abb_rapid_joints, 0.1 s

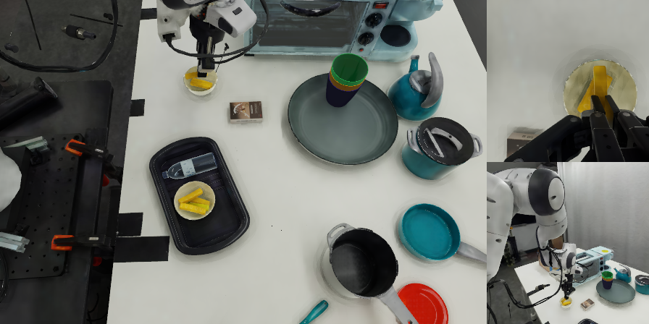R joints 12 27 18 -127 -9 143 34, 413 272 66, -20 -4 -98, -7 100 -2, 8. Camera 466 -281 692, 4 44 -90, 100 -7 1
MoveAbsJ [12.1,26.8,18.5,-127.5,-9.0,143.2,33.7], vmax, fine, tool0;
g_MoveTo 8.3;

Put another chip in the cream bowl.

MoveAbsJ [14.3,30.8,16.3,-124.6,-11.6,143.9,36.6], vmax, fine, tool0;
g_MoveTo 0.0;
